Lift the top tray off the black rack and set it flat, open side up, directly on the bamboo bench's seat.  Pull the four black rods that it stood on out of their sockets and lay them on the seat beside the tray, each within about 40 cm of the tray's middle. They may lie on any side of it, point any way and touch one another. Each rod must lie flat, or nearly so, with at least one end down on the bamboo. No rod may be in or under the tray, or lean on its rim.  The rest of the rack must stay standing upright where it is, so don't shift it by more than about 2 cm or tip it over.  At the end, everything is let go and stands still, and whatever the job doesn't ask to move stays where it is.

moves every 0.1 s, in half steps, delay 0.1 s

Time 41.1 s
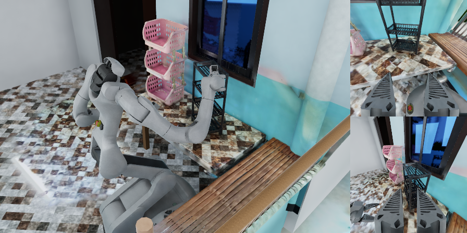C534 R552723680496544589600500505049e520732558 L485819700558571540553504415119e357753637 E500539

B520509520
B520509520
B520509520
B520509519
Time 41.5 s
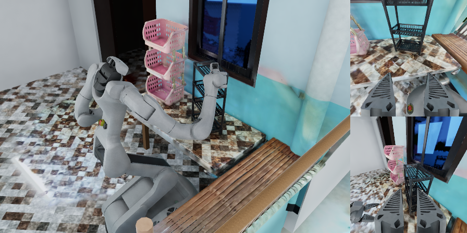C534 R552723687492544589600500509049e525732565 L485819705557571542556504418119e359753637 E500539

B520509519
B520509519
B520509520
B520509520
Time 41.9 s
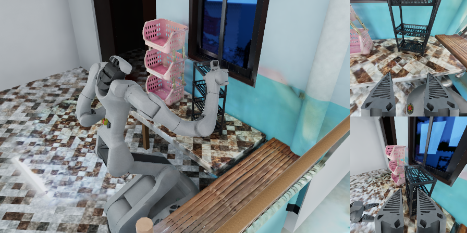C534 R552723695489544589599500512049e530732571 L484819710555571545560504420119e362753637 E500539

B520509520
B520509519
B520509519
B520509519
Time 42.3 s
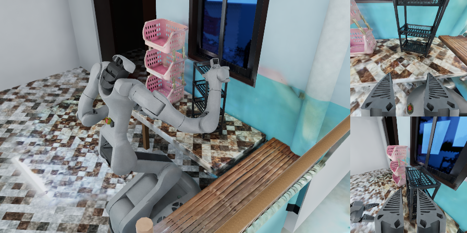C534 R552723702485544588599500516049e534732578 L483819714553571547563504422119e364753637 E500539

B520509520
B520509520
B520509520
B520509520
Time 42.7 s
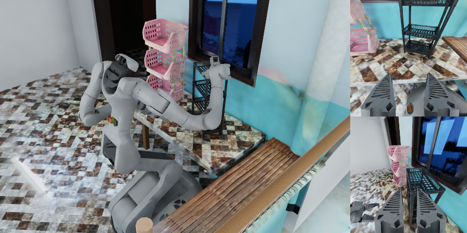C534 R551723710482544588598500520049e539732585 L482819719551571549566504425119e366753638 E500539

B520509519
B520509519
B520509519
B520509520
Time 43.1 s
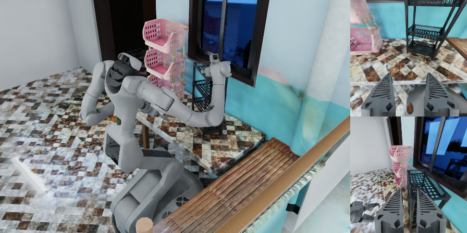C534 R550723717479544587597500524049e543732592 L481819724549571551569504427119e368753638 E500539

B520509520
B520509520
B520509520
B520509519
